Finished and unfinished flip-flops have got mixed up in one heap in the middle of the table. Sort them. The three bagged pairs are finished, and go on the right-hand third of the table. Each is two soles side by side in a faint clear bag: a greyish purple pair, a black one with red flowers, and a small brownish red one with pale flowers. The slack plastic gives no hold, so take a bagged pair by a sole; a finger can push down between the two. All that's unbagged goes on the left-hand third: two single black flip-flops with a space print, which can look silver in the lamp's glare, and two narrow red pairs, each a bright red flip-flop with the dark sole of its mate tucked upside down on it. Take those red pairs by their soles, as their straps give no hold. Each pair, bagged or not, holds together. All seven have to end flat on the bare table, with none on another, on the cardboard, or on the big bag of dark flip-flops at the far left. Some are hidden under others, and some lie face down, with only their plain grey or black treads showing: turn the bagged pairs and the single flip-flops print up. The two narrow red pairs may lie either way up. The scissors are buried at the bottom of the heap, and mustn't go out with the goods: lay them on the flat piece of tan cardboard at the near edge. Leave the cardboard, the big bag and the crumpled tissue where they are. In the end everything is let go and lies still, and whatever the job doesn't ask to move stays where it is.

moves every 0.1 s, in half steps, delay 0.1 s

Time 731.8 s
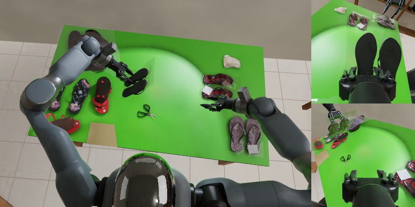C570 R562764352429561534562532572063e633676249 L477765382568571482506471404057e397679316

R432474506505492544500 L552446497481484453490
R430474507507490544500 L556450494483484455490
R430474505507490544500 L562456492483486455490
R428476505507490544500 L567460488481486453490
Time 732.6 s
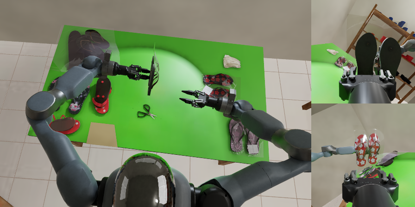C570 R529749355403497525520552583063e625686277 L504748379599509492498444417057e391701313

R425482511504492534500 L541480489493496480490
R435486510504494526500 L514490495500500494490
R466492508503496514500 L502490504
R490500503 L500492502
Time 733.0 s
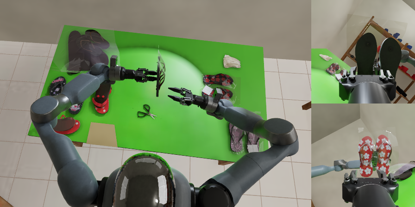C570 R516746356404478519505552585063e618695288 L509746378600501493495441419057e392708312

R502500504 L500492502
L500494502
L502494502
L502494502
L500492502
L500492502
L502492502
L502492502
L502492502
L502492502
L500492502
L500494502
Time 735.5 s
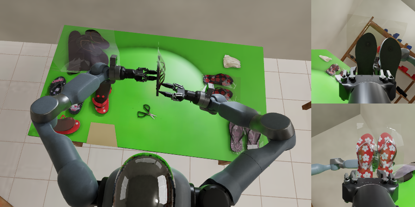C570 R506743361403484519509549586063e615692292 L509745378600500493495442419057e392708312

R486500501
R494500500
hold
hold
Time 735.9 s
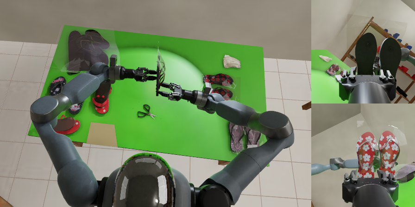C570 R503743361403484519509550586063e614692293 L509745378600500494495442419057e392708312

R500500502498502500460
R500500502498502500460
R500502502500500500460 L502500496
R500502504500500500460 L502500496
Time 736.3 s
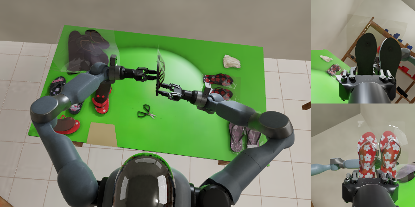C570 R503742361403484519509550586053e614692293 L509746379600501494496442419057e392708312

R502502504500500500460 L502500496
L504500494
L504500494
L502500494
L502500494
L502500494
L502500494
L502500494
L502500494
L502498496498502500514
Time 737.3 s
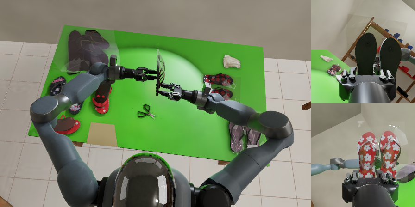C570 R503743361403484518508550586053e614692294 L509746379600501494496442419057e392708312

L502498496498502500513
L502500496500502500511
hold
hold
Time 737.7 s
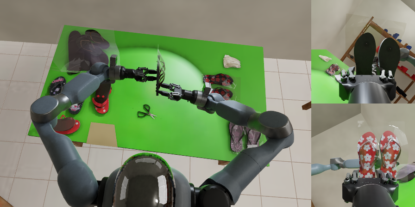C570 R503743361403484518508550586053e614692294 L509745378600500493495441419067e392708312

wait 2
L468502502
L434502504
R534508492498502498490 L398510505501494512500
R567514484 L380518506504488526500
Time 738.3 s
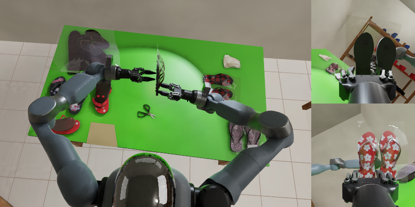C570 R506743361403485520510550586053e617690290 L498746377600504493496442419069e386705307

R585522456489510485490 L375526496504486538500e417466423
R590528440478520469490 L383534486505486544500e420470415
R583518426474522468490 L387532481507484544500
R567512423474522470490 L392534477507484546500
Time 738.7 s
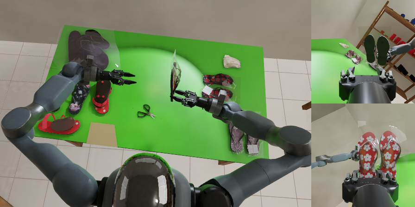C570 R524751354406504533529557577053e626685272 L475753376595531502519446418069e373699295

R561510426476522468490e549510304 L396536473507484548500
R555508428476522468490e530564286 L400538472505486548500
R552502434478522469490 L402538472505486548500
R548500439480522469490 L398538475507484548500
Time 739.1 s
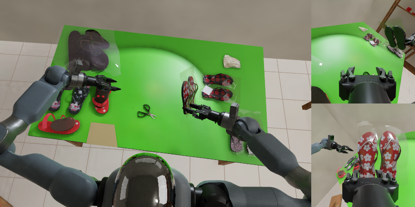C570 R544759339421542546562559552053e634691230 L450763370574565515548465420069e363692276

R548504443480522467490 L394540471507486546500
R548508443478522467490 L394542471507486546500
R547520445478522467490 L398540473507486542500
R546538443476520464490 L406536474504488538500
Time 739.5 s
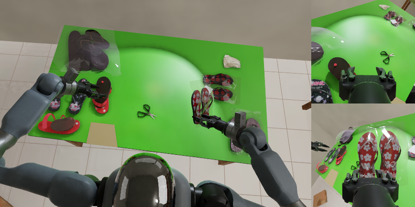C570 R558763328445567550584547528053e630700208 L428772364547585525564487424069e359688264

R542558441472520464490e507428508 L409532480504490532500
R537566446472520464490 L411528482504490528500e498456472
R527578454474520464490 L449514491503494514500
R520584465476520466490 L488500501
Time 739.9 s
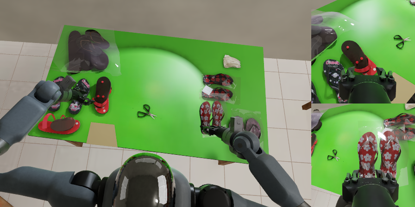C570 R568775319473587542596528505053e631690212 L415778360531591528569499427069e358680260

R508602469474520468490 L496498504
R503612480474520468490 L494502502e507468508
R495606486483510479490 L494502502e509458511
R494596494491502493490 L490500505
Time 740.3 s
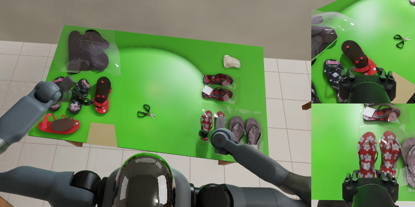C570 R572799315502596527599502486053e635691240 L414778360531591528568499427069e359676260

R498580494 L492500505
R498562498e492496555 L494500504e509468509
R496540498e493488545 L494502504e513458513
R498520506 L490502505
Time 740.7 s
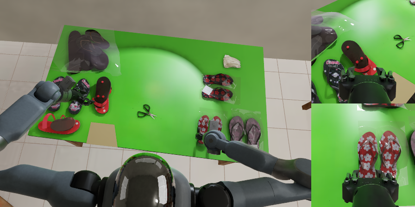C570 R572812313503597525599500485053e634693251 L415778360532591528568499427069e360671262

R494506506 L490502503
R494502502 L492500505e504488502
R492500501 L494500504e504488502
R492500501 L492502505
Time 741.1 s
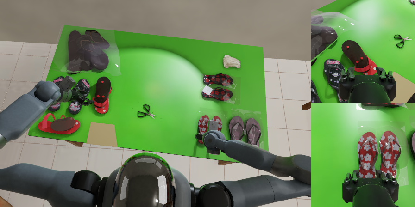C570 R572813314504597525599500485053e633692254 L414778360531591528568499427069e362668263

R492498501 L492502503
R492498501 L492502503
R492498501 L494502504
R492498501 L494502504
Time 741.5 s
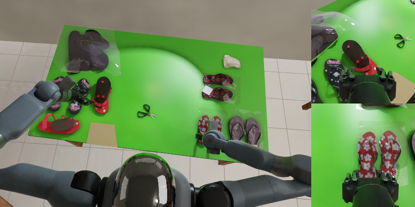C570 R572813314504597525599500485053e633692254 L414778360531591528568499427069e362667263

R492498501 L494500504
R494498500 L494500504
R496500500 L494500504
L494500504
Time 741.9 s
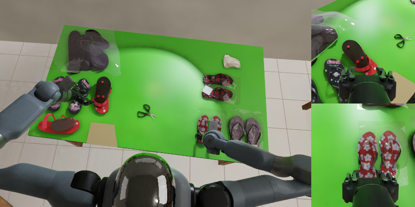C570 R572813314503597525599500486053e633692254 L414778360531591528568499427069e362667263

L494500504
L494500504
L496500504
hold
hold
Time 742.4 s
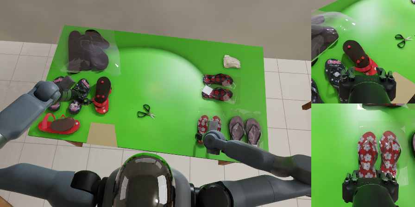C570 R572813314503597525599501486053e633692254 L414778361531591529569500427069e362667263

hold
R500500500500500500514 L530506498500512502485
R500500500500500500513 L562510496500526504485
R500472498500500500511 L588512492500540506489
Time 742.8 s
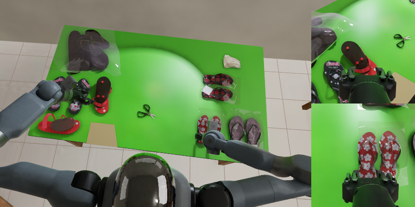C570 R572813314503597525599501486058e634692253 L418778361531591527565501424061e364665267

R500446498 L598514490499548508500e558448590
R498418502 L595514488497552508500e562456592
R496404500 L586514490499550508500
R496402502 L580518495498548506500
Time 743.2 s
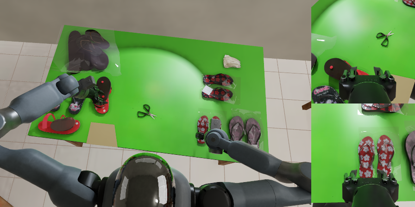C570 R572801313503597524599500486065e635690246 L437780359534593515534503406054e375657284

R496406502 L582516495498550506500
R498420504 L580518497501550508500
R498430504 L580518495499550508500e561508568
R500462504 L580522495499548508500e562518566
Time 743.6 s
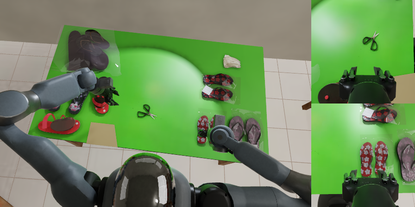C570 R571782312503597524599501486065e635689237 L456784357531595500492503400054e391654302

R500486506 L582524499500548506500
L586530496498548506500
L586536498498546506500
L574538499500538506500e569536552
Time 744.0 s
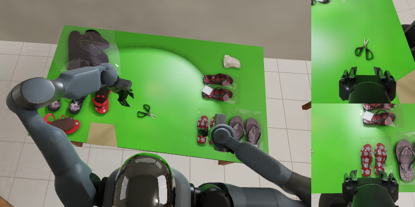C570 R571781313503597525599501486065e635689236 L472789356526596491462501408054e404657313

L562536498500532504500e555540541
L534522498498516502500
L510506501
L496500504
